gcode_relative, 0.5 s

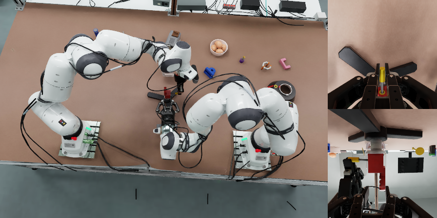R 206 8 141, 100 8 -3, -8 100 2, 38. L 273 -64 85, -27 -4 -96, -95 -13 27, 12. Camera -302 10 1276, 36 1 -93, 6 -100 1

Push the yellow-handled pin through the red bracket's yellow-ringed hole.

T1 G91 G1 X20.4 Y2.4 Z0.8 A0.1 B0.0 C0.3 S37.7
T2 G91 G1 X-0.2 Y0.4 Z-0.2 A0.1 B0.1 C0.1 S0.0
